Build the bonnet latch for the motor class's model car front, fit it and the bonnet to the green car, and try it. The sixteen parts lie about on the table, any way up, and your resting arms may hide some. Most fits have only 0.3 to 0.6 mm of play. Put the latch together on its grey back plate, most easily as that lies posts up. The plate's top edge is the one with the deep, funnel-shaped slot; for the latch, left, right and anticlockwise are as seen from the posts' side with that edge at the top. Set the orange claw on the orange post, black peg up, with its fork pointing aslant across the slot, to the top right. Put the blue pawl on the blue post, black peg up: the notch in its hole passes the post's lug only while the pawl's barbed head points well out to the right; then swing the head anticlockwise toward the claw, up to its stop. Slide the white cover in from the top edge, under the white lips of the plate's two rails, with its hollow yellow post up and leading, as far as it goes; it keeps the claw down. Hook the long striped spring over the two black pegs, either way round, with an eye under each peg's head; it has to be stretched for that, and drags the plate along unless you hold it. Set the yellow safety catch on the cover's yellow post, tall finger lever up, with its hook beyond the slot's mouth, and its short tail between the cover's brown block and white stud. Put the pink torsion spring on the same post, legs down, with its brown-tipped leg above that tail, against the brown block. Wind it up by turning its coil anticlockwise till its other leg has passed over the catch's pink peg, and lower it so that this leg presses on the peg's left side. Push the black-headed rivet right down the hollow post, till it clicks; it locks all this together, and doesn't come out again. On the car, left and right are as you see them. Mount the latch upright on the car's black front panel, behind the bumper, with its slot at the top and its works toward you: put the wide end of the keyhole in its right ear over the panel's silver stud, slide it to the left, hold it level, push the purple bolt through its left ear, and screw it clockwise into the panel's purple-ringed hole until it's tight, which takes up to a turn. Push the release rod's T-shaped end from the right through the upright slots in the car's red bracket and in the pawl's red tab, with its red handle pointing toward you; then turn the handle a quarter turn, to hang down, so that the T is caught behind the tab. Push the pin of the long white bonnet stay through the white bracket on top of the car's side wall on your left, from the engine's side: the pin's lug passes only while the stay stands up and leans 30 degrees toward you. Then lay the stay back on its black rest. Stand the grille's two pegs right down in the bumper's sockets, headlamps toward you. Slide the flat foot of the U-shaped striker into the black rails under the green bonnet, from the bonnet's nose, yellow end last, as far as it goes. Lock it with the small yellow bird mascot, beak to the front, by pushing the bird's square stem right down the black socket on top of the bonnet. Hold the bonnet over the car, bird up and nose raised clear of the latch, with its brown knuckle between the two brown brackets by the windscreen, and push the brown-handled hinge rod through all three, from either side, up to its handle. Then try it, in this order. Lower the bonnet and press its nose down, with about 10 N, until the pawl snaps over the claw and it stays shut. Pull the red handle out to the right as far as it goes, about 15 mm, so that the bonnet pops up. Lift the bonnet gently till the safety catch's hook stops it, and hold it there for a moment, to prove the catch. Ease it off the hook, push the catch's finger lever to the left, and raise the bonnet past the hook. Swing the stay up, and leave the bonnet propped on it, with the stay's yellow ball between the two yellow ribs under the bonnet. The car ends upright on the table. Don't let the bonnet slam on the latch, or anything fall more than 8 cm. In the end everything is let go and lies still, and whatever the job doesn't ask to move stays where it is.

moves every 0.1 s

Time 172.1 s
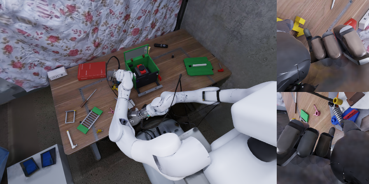C559 R482728335466568565589501545019e608679349 L452726400468588465432504573027e479666291

L495502507501498503500
L494502506500497503500
L495502506500498503500
L496501505
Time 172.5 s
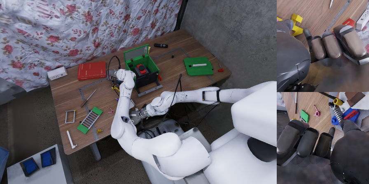C559 R482728335466568565589501545019e608679349 L450727402465587464430502572027e480666294

L497500503
L498498502
L499498502
L499498501
L499498501
L498498501
L498498501
L498498501
L498498501
L498498501
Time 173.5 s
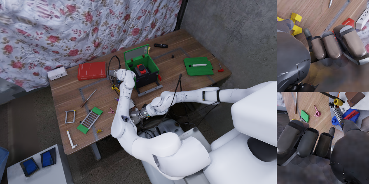C559 R482728336466568565589501545019e608679349 L450727402465587464430501572027e481666295

hold
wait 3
L497506497501499501500
L495511495
L496515493
